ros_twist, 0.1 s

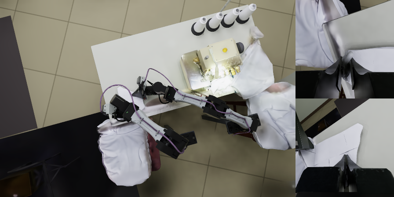R 358 412 26, 22 96 -18, 85 -28 -45, 0. L 255 506 44, -6 54 -84, 95 -24 -22, 17. Camera 263 350 1072, 5 -2 -100, -26 -97 0

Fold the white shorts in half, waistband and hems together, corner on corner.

right_twist: {linear: {x: 0.000, y: 0.000, z: 0.000}, angular: {x: 0.00, y: 0.00, z: 0.00}}
right_gripper: {position: 0.000}
left_twist: {linear: {x: -0.001, y: -0.004, z: 0.000}, angular: {x: 0.00, y: 0.00, z: 0.00}}
left_gripper: {position: 0.000}
